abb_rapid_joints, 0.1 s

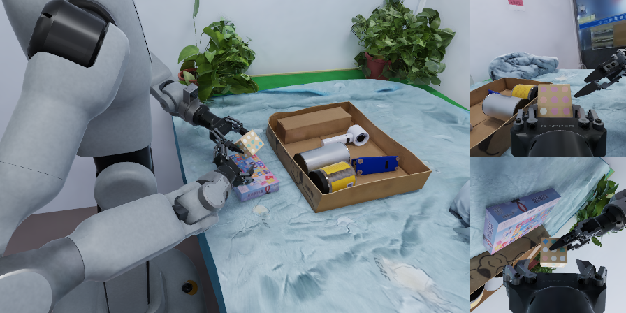R joints -100 46 12 121 -121 9 20, 306 -35 135, 56 81 -20, -53 53 67, 86. L joints 80 -31 14 -118 -19 -11 -4, 339 18 124, 59 -78 -20, -80 -57 -18, 56. Camera 89 -745 679, 22 77 -60, 97 -26 1
T_ROB_R: MoveAbsJ [-100.2,45.7,12.4,120.9,-121.5,8.9,19.8], vmax, fine, tool0;
T_ROB_R: g_MoveTo 85.8;
T_ROB_L: MoveAbsJ [80.5,-30.9,13.7,-118.0,-19.5,-11.1,-3.7], vmax, fine, tool0;
T_ROB_L: g_MoveTo 56.1;

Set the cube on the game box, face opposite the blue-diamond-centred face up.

T_ROB_L: MoveAbsJ [80.5,-30.8,13.7,-117.9,-19.3,-11.1,-3.5], vmax, fine, tool0;
T_ROB_L: g_MoveTo 33.7;
